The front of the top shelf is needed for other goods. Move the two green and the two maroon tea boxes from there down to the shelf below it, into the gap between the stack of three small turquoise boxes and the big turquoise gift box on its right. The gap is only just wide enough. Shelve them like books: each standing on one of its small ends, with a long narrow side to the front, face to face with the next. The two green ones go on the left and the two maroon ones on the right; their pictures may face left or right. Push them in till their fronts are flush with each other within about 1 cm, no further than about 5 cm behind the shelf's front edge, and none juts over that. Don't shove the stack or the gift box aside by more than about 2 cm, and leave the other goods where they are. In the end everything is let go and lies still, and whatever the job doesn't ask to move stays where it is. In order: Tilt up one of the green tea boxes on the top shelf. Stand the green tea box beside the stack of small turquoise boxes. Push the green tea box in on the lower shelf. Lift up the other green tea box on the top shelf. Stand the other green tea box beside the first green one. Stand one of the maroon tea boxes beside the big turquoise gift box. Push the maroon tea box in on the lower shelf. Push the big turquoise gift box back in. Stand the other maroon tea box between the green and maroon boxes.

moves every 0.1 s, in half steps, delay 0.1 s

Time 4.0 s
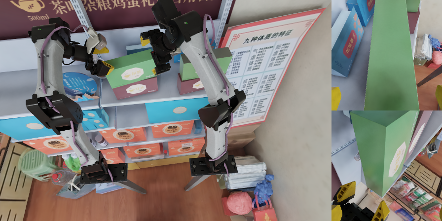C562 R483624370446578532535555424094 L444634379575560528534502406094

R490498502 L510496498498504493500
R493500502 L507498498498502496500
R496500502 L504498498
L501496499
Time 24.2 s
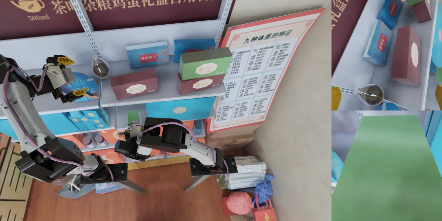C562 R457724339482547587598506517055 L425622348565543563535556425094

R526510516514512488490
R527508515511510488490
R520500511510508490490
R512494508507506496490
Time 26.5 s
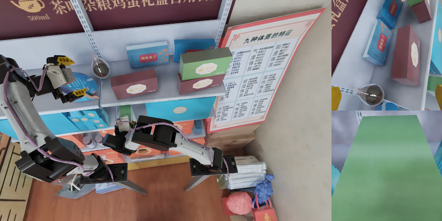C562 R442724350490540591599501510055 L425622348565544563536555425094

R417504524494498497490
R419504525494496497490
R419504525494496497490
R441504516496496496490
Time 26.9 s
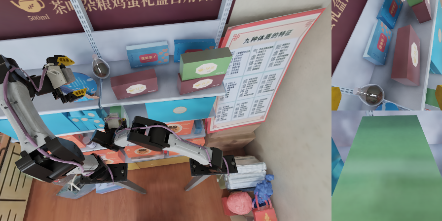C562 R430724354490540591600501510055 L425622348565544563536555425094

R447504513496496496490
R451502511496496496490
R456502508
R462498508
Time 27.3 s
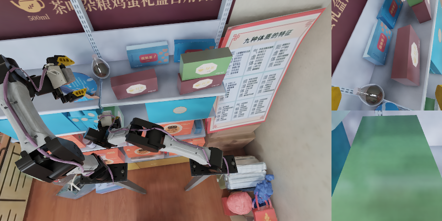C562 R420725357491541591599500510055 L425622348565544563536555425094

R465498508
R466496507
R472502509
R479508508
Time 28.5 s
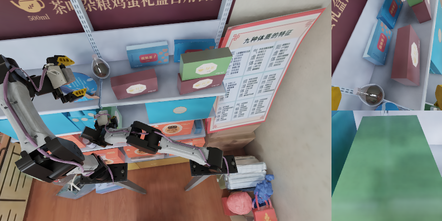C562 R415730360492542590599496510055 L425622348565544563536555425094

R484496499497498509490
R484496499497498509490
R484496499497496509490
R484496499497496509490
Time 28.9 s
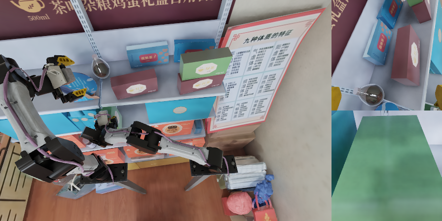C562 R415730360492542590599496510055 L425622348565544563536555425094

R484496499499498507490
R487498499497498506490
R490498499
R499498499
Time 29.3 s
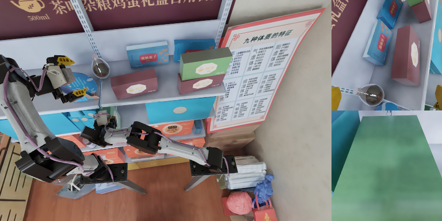C562 R413730360490542590599499511055 L425622348565544563536555425094

R499498499
hold
R499498499499500501540
R499498499499500501540
R499498499500500500533
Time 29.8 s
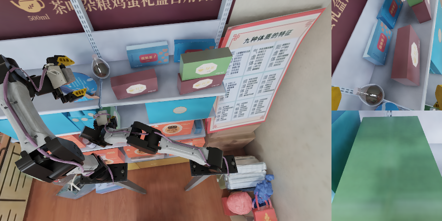C562 R413730360490543590599499511077 L425622348565544563536555425094

hold
hold
hold
R503504497
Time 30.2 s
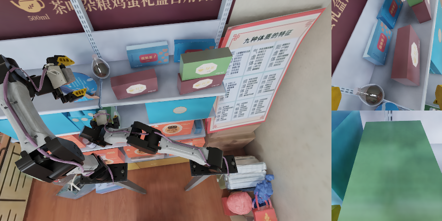C562 R413729361490542590599501511094 L425622348565544563536555425094

R506512473
R508518447503500497500
R515526429506500497500
R514524415507500498500
R522530441510502501500
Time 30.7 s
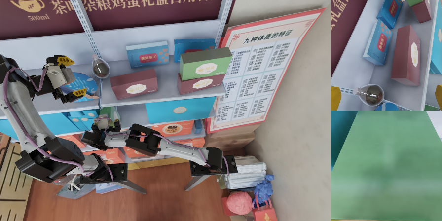C562 R414735354490543590599498512094 L425622348565544563536555425094

R529536478510506507500
R527524503510508507500
R535534519510508507500
R540552519510506507500
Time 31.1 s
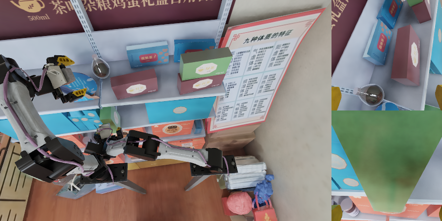C562 R416741346488542590599499514094 L425622348565544563536555425094

R544560514508506500500
R547572511507504498500
R548580510508504497500
R547570508507504496500
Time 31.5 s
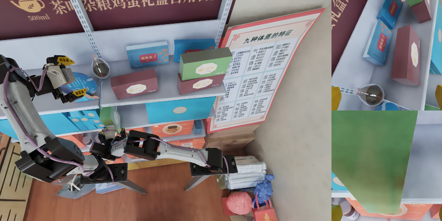C562 R419747348487540591599502513094 L425622348565544563536555425094

R548572510508504494500
R548568510508504494500
R538550524507504496500
R532534539507504496500
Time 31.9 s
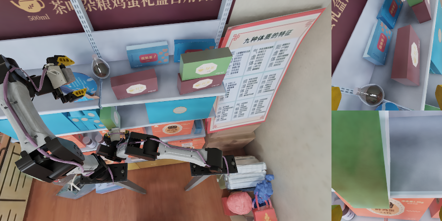C562 R424757349487539591599503513094 L425622348565544563536555425094

R523518552505504494500
R515510558504502496500
R506510552
R504514545
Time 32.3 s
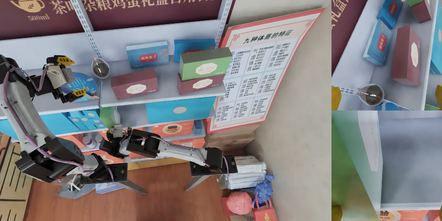C562 R426759356489537592599502511094 L425622348565544563536555425094

R505514538
R508516532
R509516528
R509516525
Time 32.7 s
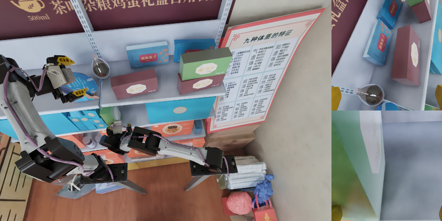C562 R425759361489537592599502511094 L425622348565544563536555425094

R511516521
R512516522
R511516524
R511516524
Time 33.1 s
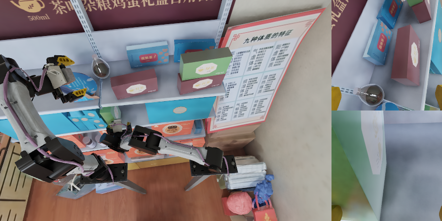C562 R424759363488537592599501512094 L425622348565544563536555425094

R512516519
R513516512
R513516510
R513516507
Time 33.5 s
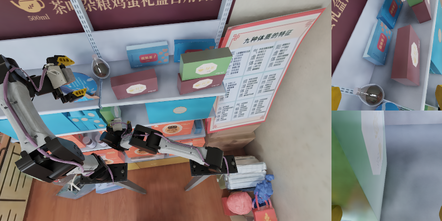C562 R424759365488537592599501512094 L425622348565544563536555425094

R513516507
R513516507
R511514505
R510510504
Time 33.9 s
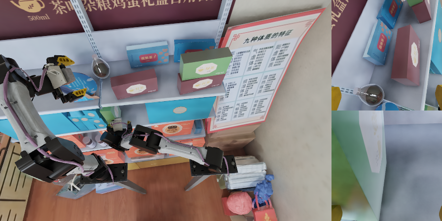C562 R425760366488537592599501512094 L425622348565544563536555425094

R506504503
hold
R499498499
R497498497
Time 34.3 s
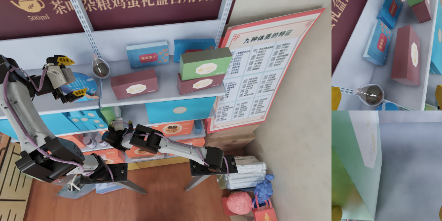C562 R426761366489537592599500512094 L425622348565544563536555425094

R497498497
R497498497
R497498497
R497498497
R497498497
hold
R497498497
R501498476 L526502513493506499500
R504498455 L553504528486512498500
R510498446 L565504536481516496500
R511476444497504503500 L562506545480512498500
R507442457495506511500 L557508553479508499500
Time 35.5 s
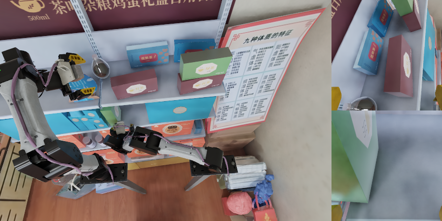C562 R429766361490539591599497513094 L434622350571545553530549418094

R508412471495510517500 L561508558479506499500
R495408485498510520500 L547504549486504500500
R502402489494512521500 L547504549486500500500
R519406482488512519500 L553504552486500500500
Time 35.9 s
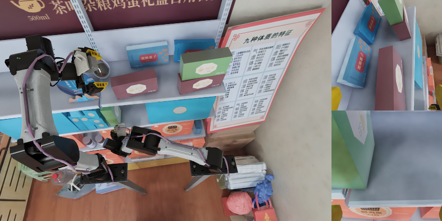C562 R431759356491542590600501510094 L445624356576549542524539411094

R537404475482512516500 L567504557486504500500
R522416480484508517500 L551504551492502500500
R521416484484510520500 L551506551492498500500
R528420485481510520500 L557504551492498500500
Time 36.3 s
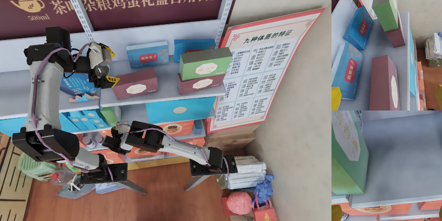C562 R437749354494547588600506504094 L455626360579552534520531407094

R545416484478512518500 L573504557490502499500
R534426488482510516500 L558502552494500500500
R532420492482510519500 L558504552493498499500
R542424493479512519500 L564504549496498499500
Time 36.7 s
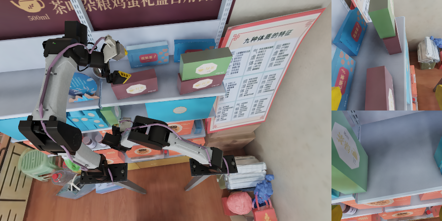C562 R441737351493554584599515498094 L466628365580553527518521404094

R558420491476514516500 L575502554494500497500
R542428493481512515500 L564504549
R542428490482510516500 L562504550497496497500
R550432484481510515500 L568504550497496497500
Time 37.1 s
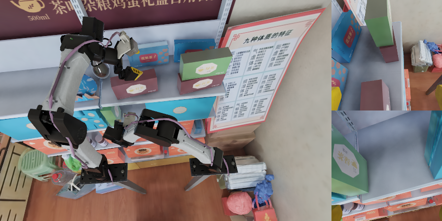C562 R447727351494560580597521491094 L476630369582554521515515402094

R564428481478510515500 L581502554496498496500
R548434487482510513500 L571502547
R544436489483510515500 L569506546498496496500
R546444486482510513500 L572508546498496496500
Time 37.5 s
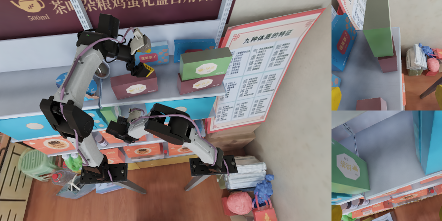C562 R453716349493566575594529484094 L488632374583554516515508401094

R559444481481510512500 L584504551500496494500
R549450486485508510500 L572504546503496494500
R546448486485508513500 L572506543500496494500
R550450484483508512500 L575506546500494492500
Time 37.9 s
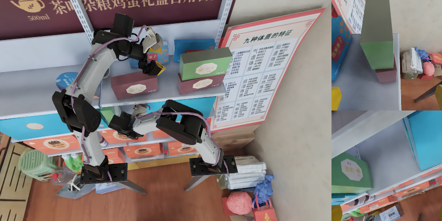C562 R459708348491570571591534477094 L499635377584553513514502401094

R559448481482508510500 L589506551500496492500
R548454484485506510500 L575508543501496493500
R552448483485508513500 L551502534504496496500
R562446478482508513500 L523494525507494496500
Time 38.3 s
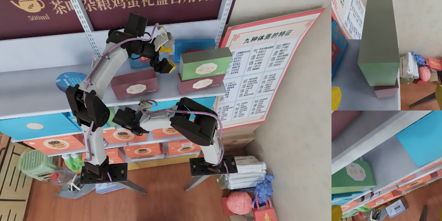C562 R464700347489574567588539472094 L510638381585552510514496401094

R564448478482508513500 L511486524511494497500
R563438477482510516500 L511486524511496497500
R564440473482510516500 L509488522513496498500
R561450470482508513500 L508488521513498498500
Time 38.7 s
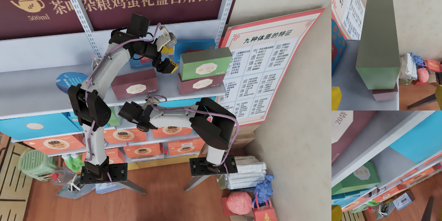C562 R471691346486576563583544466094 L511638381585551510515495401094

R564450467482508513500 L508492518510498498500
R565448465482508513500 L506496514507498498500
R563454466483506512500 L506502508
R564450464483508515500 L503506506
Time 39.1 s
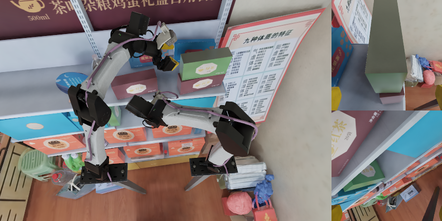C562 R479679344481578559576550458094 L511636384586549515517500401094

R564450464483508515500 L501508501
R564452464481508515500 L500506500
R566446468482508516500 L500504497
R564438473482508519500 L500504497
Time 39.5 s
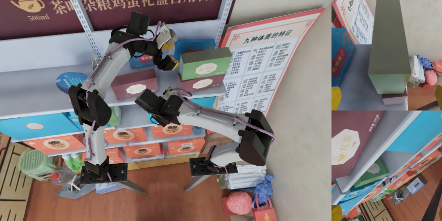C562 R487670341476580556569554452094 L512636384586549515517501401094

R556432476484506520500 L500504497
R553424479485506522500 L500504497
R553426479485506522500 L500504497
R549438477486504520500 L500504497
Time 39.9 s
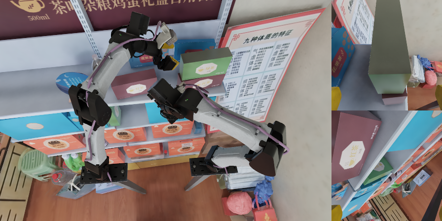C562 R495659340471580553560558445094 L512636384586549515517501402094

R550438479486504520500 L500504497
R552434477487504523500 L500504497
R545438479489502520500
R543434480491502522500
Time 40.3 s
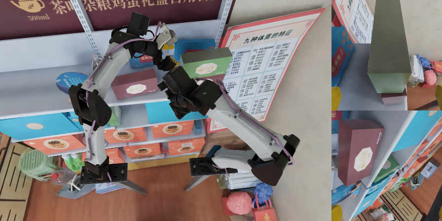C562 R503648340467579551549561438094 L512637384585550515517500401094

R543432480489502523500 L499496499
R539438485491502522500 L500496497
R536436490491502524500 L499496499
R535434495489502526500 L499496499
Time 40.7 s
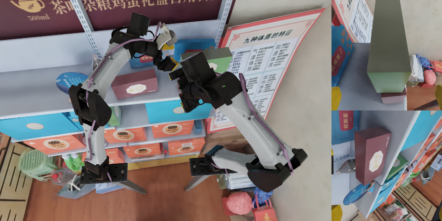C562 R511638342462577551538563432094 L512637384585550515517500401094

R531440499491502524500 L499496499
R524444512491500524500 L500496497
R520452519489500526500 L499496499
R521450528491502527500 L499496499
